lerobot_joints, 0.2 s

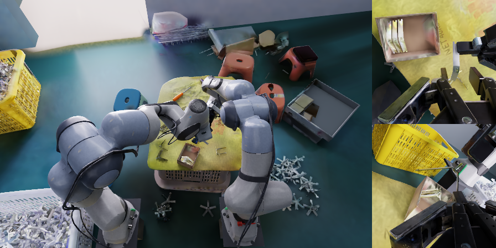R joints 5 47 0 -93 35 68 -17, 385 -106 118, -88 45 -18, 26 74 62, 2. L joints -46 2 -5 -135 3 145 65, 348 -113 178, 13 -9 -99, 87 -47 16, 36. Camera -190 -26 1188, 52 -1 -85, -2 -100 0
{"right_j1.pos": 5.2, "right_j2.pos": 47.1, "right_j3.pos": 0.4, "right_j4.pos": -93.4, "right_j5.pos": 35.0, "right_j6.pos": 67.8, "right_j7.pos": -17.0, "right_grip.pos": 2, "left_j1.pos": -45.9, "left_j2.pos": 1.8, "left_j3.pos": -5.0, "left_j4.pos": -134.6, "left_j5.pos": 3.5, "left_j6.pos": 145.3, "left_j7.pos": 65.2, "left_grip.pos": 41}

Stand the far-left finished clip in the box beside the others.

{"right_j1.pos": 4.1, "right_j2.pos": 48.8, "right_j3.pos": 1.1, "right_j4.pos": -92.0, "right_j5.pos": 35.7, "right_j6.pos": 66.4, "right_j7.pos": -19.3, "right_grip.pos": 0, "left_j1.pos": -46.1, "left_j2.pos": 2.8, "left_j3.pos": -5.0, "left_j4.pos": -134.3, "left_j5.pos": 6.4, "left_j6.pos": 147.4, "left_j7.pos": 63.9, "left_grip.pos": 41}
